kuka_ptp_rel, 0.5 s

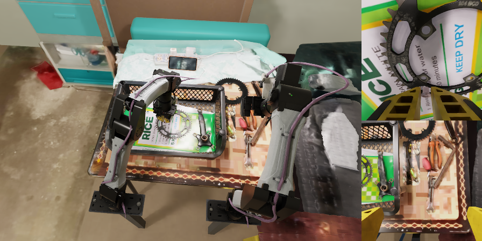R joints -12 77 98 -82 -5 -11, 278 -276 304, 49 -2 -87, 0 -100 2, 94. L joints -22 129 109 -79 2 -7, 368 76 56, -16 3 -99, -25 -97 1, 11. Camera -167 -31 922, 53 3 -85, 7 -100 1

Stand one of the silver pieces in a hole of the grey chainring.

L: PTP_REL {A1 -0.14, A2 -0.01, A3 0.00, A4 0.15, A5 -0.19, A6 -0.19}
L: GRIP(6.8)
